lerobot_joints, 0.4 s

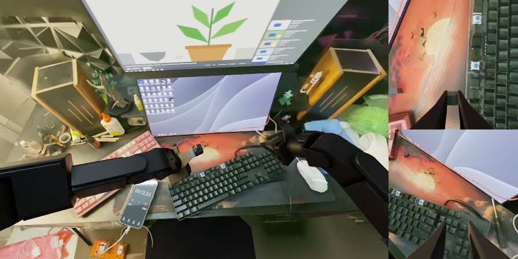R joints 4 36 16 -106 -33 19 49, 461 -205 163, 50 43 -75, 65 -76 0, 28. L joints 31 -33 -84 96 35 4 -43, 419 53 65, 24 -40 -88, -91 -40 -6, 14. Torso joints 0. Base. Camera 218 24 655, 51 0 -86, -1 -100 -1
{"right_j1.pos": 4.1, "right_j2.pos": 35.8, "right_j3.pos": 15.6, "right_j4.pos": -106.1, "right_j5.pos": -33.0, "right_j6.pos": 18.8, "right_j7.pos": 49.3, "right_grip.pos": 28, "left_j1.pos": 31.2, "left_j2.pos": -33.4, "left_j3.pos": -83.8, "left_j4.pos": 95.9, "left_j5.pos": 34.6, "left_j6.pos": 4.5, "left_j7.pos": -42.9, "left_grip.pos": 14, "t1.pos": 0.0, "forward.pos": 0.0, "left.pos": 0.0, "turn_left.pos": 0.0}

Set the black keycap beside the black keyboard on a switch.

{"right_j1.pos": 4.1, "right_j2.pos": 35.8, "right_j3.pos": 15.6, "right_j4.pos": -106.1, "right_j5.pos": -33.0, "right_j6.pos": 18.8, "right_j7.pos": 49.3, "right_grip.pos": 30, "left_j1.pos": 30.1, "left_j2.pos": -30.8, "left_j3.pos": -85.0, "left_j4.pos": 99.3, "left_j5.pos": 32.0, "left_j6.pos": 7.2, "left_j7.pos": -45.5, "left_grip.pos": 11, "t1.pos": 0.0, "forward.pos": 0.0, "left.pos": 0.0, "turn_left.pos": 0.0}
